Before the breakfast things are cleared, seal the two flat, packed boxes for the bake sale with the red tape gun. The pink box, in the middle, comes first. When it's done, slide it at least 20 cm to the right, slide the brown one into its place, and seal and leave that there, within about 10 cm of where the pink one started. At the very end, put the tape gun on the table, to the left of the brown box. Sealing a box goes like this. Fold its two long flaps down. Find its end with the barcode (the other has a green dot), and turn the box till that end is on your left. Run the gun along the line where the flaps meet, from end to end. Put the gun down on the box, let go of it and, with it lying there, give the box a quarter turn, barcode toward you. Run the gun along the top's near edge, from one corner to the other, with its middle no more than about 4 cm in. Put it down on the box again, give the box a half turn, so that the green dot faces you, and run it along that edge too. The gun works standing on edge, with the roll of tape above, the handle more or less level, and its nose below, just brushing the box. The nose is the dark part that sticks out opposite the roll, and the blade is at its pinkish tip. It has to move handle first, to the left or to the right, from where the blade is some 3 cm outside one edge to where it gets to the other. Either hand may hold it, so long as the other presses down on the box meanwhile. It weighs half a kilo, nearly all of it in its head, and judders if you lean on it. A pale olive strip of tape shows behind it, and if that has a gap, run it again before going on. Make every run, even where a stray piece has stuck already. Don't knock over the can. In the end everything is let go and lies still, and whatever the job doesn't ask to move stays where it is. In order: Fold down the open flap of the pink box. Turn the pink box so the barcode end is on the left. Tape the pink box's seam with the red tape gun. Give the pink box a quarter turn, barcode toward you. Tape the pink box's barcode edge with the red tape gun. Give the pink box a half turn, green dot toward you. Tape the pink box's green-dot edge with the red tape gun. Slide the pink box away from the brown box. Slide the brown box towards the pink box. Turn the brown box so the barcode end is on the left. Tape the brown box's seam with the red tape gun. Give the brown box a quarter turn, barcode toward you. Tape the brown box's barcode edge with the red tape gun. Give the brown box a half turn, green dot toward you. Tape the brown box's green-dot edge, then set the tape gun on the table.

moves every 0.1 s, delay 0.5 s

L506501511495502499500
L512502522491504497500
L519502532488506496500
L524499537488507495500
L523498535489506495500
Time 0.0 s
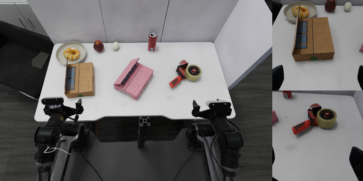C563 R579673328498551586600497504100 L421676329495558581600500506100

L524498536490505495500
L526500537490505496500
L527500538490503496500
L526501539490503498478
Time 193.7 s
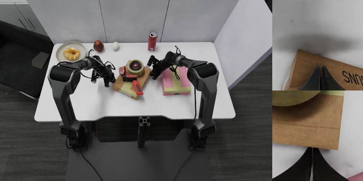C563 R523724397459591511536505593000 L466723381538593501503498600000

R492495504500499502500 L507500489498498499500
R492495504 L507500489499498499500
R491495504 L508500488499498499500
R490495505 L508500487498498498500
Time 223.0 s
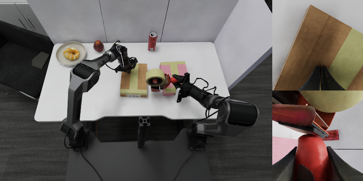C563 R550693371443534575501409542033 L488717398517598508589481541000

R492494504498504506490 L499500496
R485487509495509512490 L499489496
R480483513491513515490 L493479499497499500500
R479480516490515515490 L488468504497498498500
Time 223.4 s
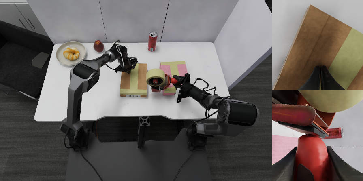C563 R551694371444535575502410544033 L488717398517598508589481541000

R481481517489515512490 L478470514496497495500
R482483515488513510490 L470475523497496491500
R485485512490510507490 L471481523498496491500
R484486511488508506490 L471486522497496490500
R481486510486507505490 L471487522497496490500
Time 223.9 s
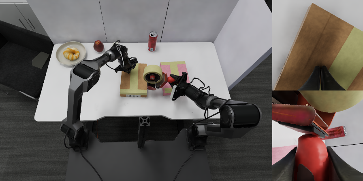C563 R545693372448537577515415551033 L488717397516599505590483541000

R478487509484506504490 L475486519498497490500
R477489507482504503490 L478485517499498491500
R479493505481501503490 L488485511500499493500
R481496503480499502490 L497485505500500496500
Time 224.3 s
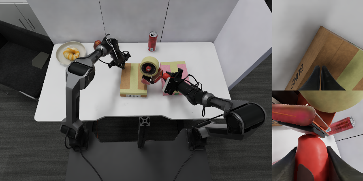C563 R540692376456546577532428561033 L478714404522598502586480547000

R482499504480497503490 L502484502501501497500
R481500504480494503490 L503484501
R483501507480492504490 L502484501
R484501508481491504490 L502484501
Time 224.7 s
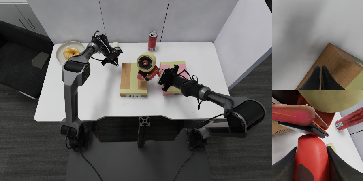C563 R534691378460561569542445572033 L469714409530595500582475552000

R484503508481489504490 L502486501
R484504507481487505490 L501488501
R486505505481485506490 L500492501
R487505503481484507490 L500496501
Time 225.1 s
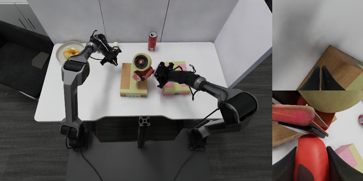C563 R528694378457575550545469584033 L468714410531595499581474552000

R488504501481483508490
R490504499481482508490
R493504496481481510490
R495503494481481511490
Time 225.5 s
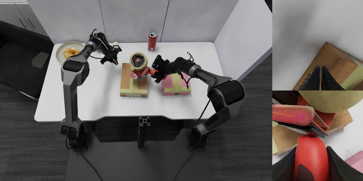C563 R523699382451582528543494590033 L469712410533594499581472551000

R496498490487483509490
R497495488493486507490
R497493487497487506490
R496493487498488506490
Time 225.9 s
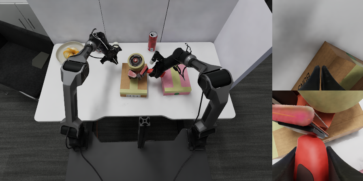C563 R521705387444583506535518592033 L469711410533594500581472551000

R496493487498488506490
R497493487498488506490
R497493487498488506490
R497491487499489506490
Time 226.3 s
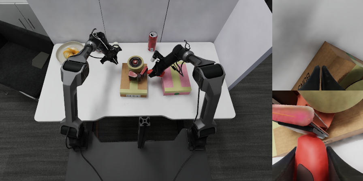C563 R521710388440579490529533590033 L469711410533594500581472551000

R497489487499489506490
R497489487500489505490
R497488487500489505490
R497488486500489505490
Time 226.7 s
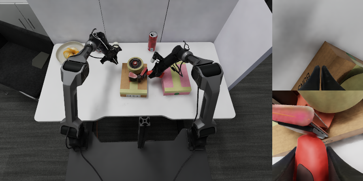C563 R521713388439579488527535590033 L469711410533594500581472551000

R497488486500489505490
R497488486500489505490
R497488487499491504490
R497490489498493503490
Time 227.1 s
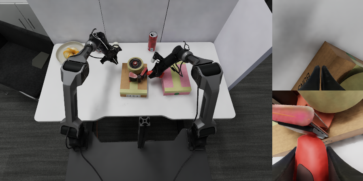C563 R521713388439578487526536590033 L469711410533594500581472551000

R498492492498495503490
R499494495499497502490
R499496497
R500498499
hold
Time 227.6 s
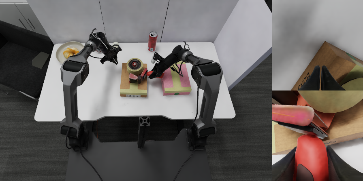C563 R520712387438577484520536591033 L469711410533594500581472551000

hold
hold
hold
hold
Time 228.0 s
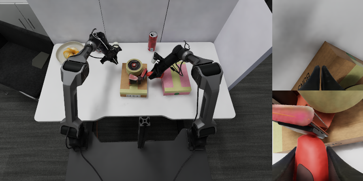C563 R520711385437575480516537591033 L469711410533594500581472551000

hold
R501507499
R501513499499500500490
R501518499
R501521499
R502517500
R502511500
R502508500499501499528
R501507500499501499528
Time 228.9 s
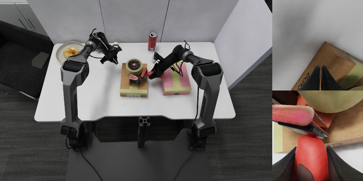C563 R520711385436575481515537592033 L469711410533594500581472551000

R501507500499501498522
R504513498498500496500
R505517496498500496500
R505516496498500496500
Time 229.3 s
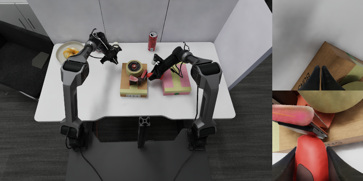C563 R520713385436574480515538591035 L469711410533594500581472551000

R505515497498500496500
R511503500499501496500 L501499499
R517488503501501498500 L503498498
R521474507505504498500 L504498498
